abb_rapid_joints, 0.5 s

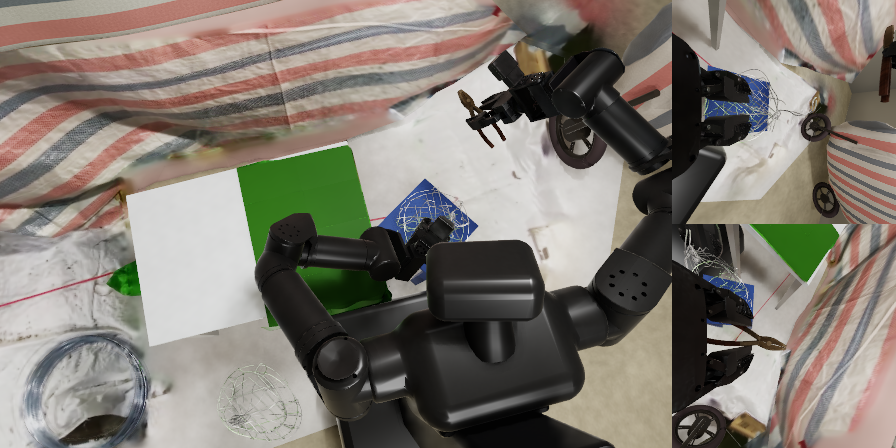R joints -69 -59 60 -96 -72 71 7, 538 -287 173, 37 25 -89, 57 -82 0, 39. L joints 115 159 60 -109 80 8 45, 285 -138 -1, 41 -58 -71, -82 -57 0, 21. Camera 78 220 1216, 23 -6 -97, -24 -97 0
T_ROB_R: MoveAbsJ [-69.5,-59.1,60.0,-95.6,-72.0,71.3,6.7], vmax, fine, tool0;
T_ROB_R: g_MoveTo 38.8;
T_ROB_L: MoveAbsJ [114.8,158.7,60.5,-109.1,79.6,7.8,45.0], vmax, fine, tool0;
T_ROB_L: g_MoveTo 21.4;

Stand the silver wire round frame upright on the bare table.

T_ROB_R: g_MoveTo 0.0;
T_ROB_L: MoveAbsJ [112.9,158.0,61.6,-112.3,81.5,9.1,46.6], vmax, fine, tool0;
T_ROB_L: g_MoveTo 0.0;
